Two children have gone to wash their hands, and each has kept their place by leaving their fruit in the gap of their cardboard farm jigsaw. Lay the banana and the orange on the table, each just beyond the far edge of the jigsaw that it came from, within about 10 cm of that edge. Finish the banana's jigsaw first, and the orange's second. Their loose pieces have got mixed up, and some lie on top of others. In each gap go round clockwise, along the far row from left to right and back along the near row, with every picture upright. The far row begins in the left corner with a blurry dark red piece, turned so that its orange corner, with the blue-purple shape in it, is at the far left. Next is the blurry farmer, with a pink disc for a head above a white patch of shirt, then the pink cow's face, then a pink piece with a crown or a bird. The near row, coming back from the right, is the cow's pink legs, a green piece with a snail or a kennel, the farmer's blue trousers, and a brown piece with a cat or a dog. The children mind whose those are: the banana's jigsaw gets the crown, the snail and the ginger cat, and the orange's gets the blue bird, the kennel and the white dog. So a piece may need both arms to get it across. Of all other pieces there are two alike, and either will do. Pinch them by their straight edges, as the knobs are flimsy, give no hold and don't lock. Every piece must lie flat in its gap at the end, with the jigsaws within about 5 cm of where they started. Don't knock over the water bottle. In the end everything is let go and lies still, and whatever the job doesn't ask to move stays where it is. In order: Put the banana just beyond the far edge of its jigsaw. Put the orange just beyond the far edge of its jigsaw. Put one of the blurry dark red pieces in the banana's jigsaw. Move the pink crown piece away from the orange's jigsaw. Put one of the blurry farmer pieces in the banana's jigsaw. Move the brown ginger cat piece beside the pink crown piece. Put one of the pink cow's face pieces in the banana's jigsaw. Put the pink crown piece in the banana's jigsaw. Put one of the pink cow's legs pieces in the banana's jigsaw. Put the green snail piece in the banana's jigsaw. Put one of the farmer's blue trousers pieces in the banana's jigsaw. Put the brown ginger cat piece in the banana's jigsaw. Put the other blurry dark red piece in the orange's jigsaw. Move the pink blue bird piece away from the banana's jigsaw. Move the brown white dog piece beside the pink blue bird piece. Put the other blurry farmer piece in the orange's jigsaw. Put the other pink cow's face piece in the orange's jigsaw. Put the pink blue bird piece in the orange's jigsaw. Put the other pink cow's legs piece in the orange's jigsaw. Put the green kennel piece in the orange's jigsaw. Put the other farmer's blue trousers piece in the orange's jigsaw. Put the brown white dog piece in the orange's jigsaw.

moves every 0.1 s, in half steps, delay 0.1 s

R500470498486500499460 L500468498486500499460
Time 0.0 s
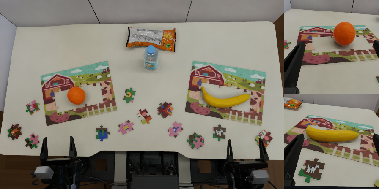C578 R584684248493495600600492506098 L418683248493496600599491506098

R499436496473498499460 L501434494473500499460
R500404502467500498460 L500404500467500498460
R497402507463498499460 L499406506461500499460
R497408515462498501460 L503410518457504500460
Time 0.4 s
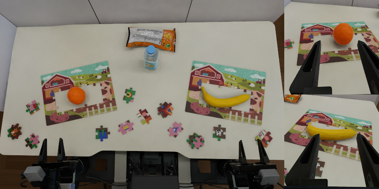C578 R584673247494514599599493507046 L418671247493513599599491508046

R498412521462500503468 L507416525458508502468
R499420529460502503484 L510426535458510504484
R498424535462502503500 L513432538458512504500
R499432541462504505500 L510440545458510504500
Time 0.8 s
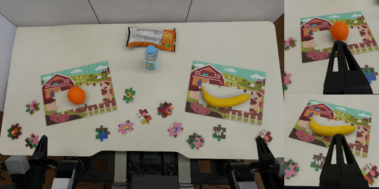C578 R584660250494538592600496508002 L420657250497536593600495505003

R498440545462504505505 L511446549458512504500
R497452549462502503505 L514460554458512502500
R495460552462502501500 L512468557458510502500
R498474543470502502500 L513482548468510502500
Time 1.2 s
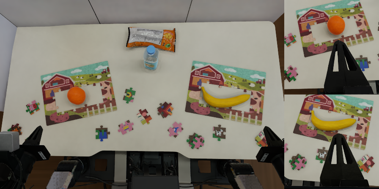C578 R584650257496561579600501505001 L422646257502560580600497499002

R496484533482500501500 L509492537478508502500
R495492519488500500500 L506498523484506501500
R497490517490500500500 L506494519490504500500
R495492517490500500500 L505496517490504500500
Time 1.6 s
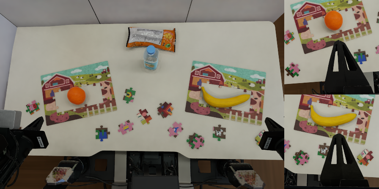C578 R584646263497574567600502502001 L423644264505573568600498494002

R495494519490500500500 L505496517488504500500
R497496515492500499500 L505496513492504499500
R496496509 L504498509
R497496505
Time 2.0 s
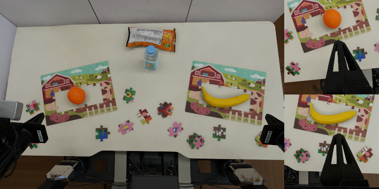C578 R584646266498578562600502501001 L424643266507578563600497492002

R496496501
R496496501
R496498501
R496496501
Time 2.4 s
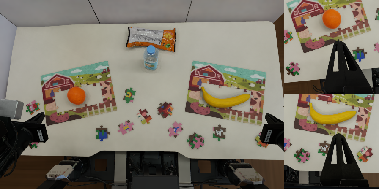C578 R584646266498578562600502501001 L424643266507578563600497492002

hold
hold
hold
hold
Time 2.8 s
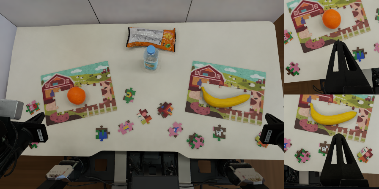C578 R584645266498578562600502501001 L424643266507578563600497492002

R497520507494510509540 L501518508496498501540
R494540513489524518540 L501534516490498502540
R493554518486528521540 L502546520488498502540
R493556518486528521528 L502548522488496502540
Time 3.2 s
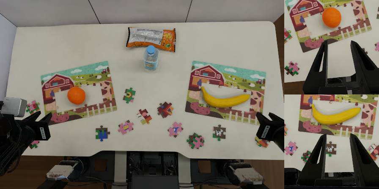C578 R583648267497580560599509492034 L424646267507579561600497492034

R493558516485530519516 L502550522486496503540
R493558516483530519505 L502550522486498503536
R493558516483528517500 L502552524486498503520
R493556518485530517500 L502552524488498502508
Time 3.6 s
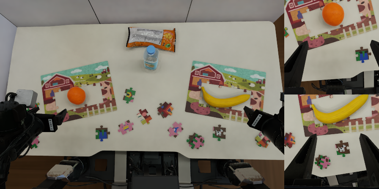C578 R582660271497585552592523467062 L424656272504584554600499495093

R493558518485530517500 L502550522488496502500
R493558516485530517500 L502550522486496503500
R493558516484532515500 L502550522486498503500
R491558516484532515500 L500552524486496503500
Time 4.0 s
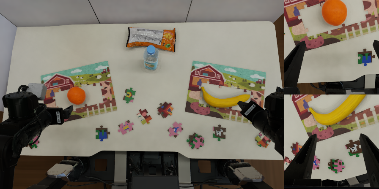C578 R580670274497590544578530445062 L425665276502588547600499497097

R493558516484532513500 L500552522488496502500
R495558515484532513500 L502552522488498502500
R493558516484532513500 L502552520488498502500
R495558515484532511500 L502550522490498502500
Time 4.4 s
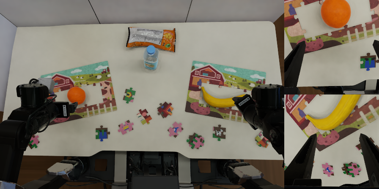C578 R579679277497593537561531427062 L425673279500591541600500499097

R494554513486532511500 L500546520494498501500
R496546509487530508500 L501538514
R497532505491520506500 L499526508
R499526504491520506500 L499520508
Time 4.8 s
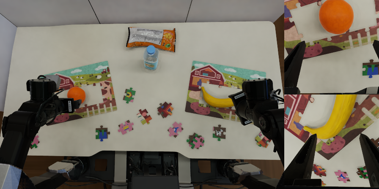C578 R578689280498596529539527412062 L425681283499593537600501499097

R499524504491524506500 L498520509
R498524502491522506500 L499518506
R500520502489522506500 L499516506
R500518502489524506500 L499516506
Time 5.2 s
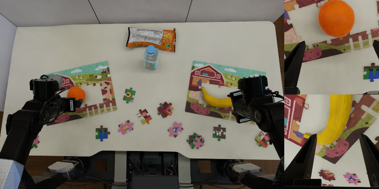C578 R578693281498597524525524406062 L425684284499593537600501499097

R500516502491522504500 L499514506
R500512502494516503500 L499514504
R500512502496510503500 L497512507
R502508502 L497510505
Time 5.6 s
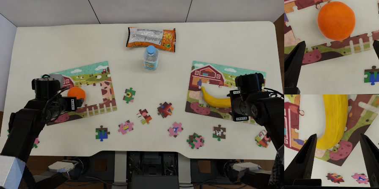C578 R577696281498598518510518402062 L425687285499593537600501499097

R502504502 L498506502
hold
hold
hold
